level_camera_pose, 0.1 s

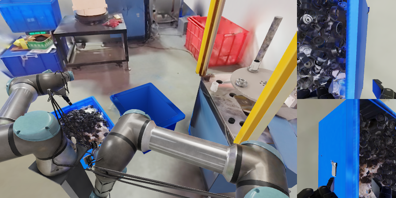R -356 1003 622, -41 70 58, -40 -71 58, 72. L -678 995 1067, 40 90 -20, -55 41 73, 73. Camera 1236, 0 66 75, 100 0 0
R411751406459570558460429558072 L331749517540590480445541573073

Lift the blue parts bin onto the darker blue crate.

R410752407459570558460429558055 L332751516540589480445541573055
